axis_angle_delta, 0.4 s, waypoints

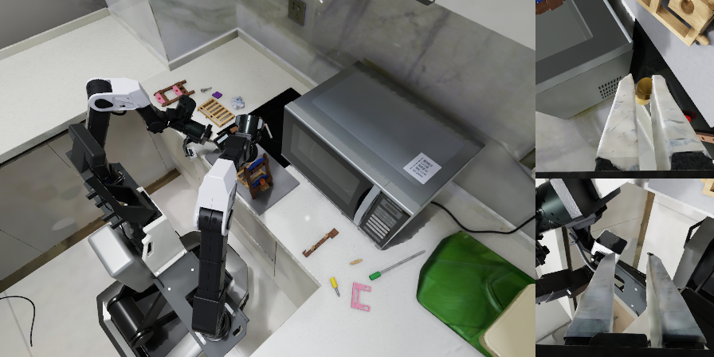R 330 29 187, 0 72 -69, 6 -69 -72, 26. L 384 106 107, 52 -72 -45, -2 52 -86, 13. Camera 37 -514 989, 35 39 -85, 74 -67 0

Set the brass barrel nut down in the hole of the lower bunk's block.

right position: 0.3 2.7 -2.4; rotation: -0.15 -0.60 0.78 7.5; gripper: 2.7
left position: -5.6 -0.8 1.7; rotation: 0.48 -0.82 -0.32 30.1; gripper: 0.0
